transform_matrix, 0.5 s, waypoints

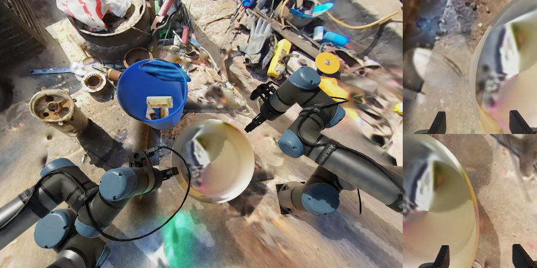R 315 -270 198, -13 28 -95, 56 -77 -30, 70. L 140 95 200, 13 -29 -95, 23 -92 31, 70. Camera 73 13 995, 27 -8 -96, -10 -99 6
right matrix: 0.815 0.565 -0.129 0.315 0.576 -0.769 0.277 -0.270 0.057 -0.300 -0.952 0.198; gripper: 0.070
left matrix: 0.965 0.228 0.127 0.140 0.256 -0.922 -0.290 0.095 0.051 0.312 -0.949 0.200; gripper: 0.070

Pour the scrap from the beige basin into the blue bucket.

right matrix: 0.816 0.564 -0.128 0.316 0.575 -0.770 0.277 -0.273 0.058 -0.299 -0.952 0.204
left matrix: 0.965 0.229 0.128 0.140 0.257 -0.922 -0.289 0.097 0.052 0.311 -0.949 0.207
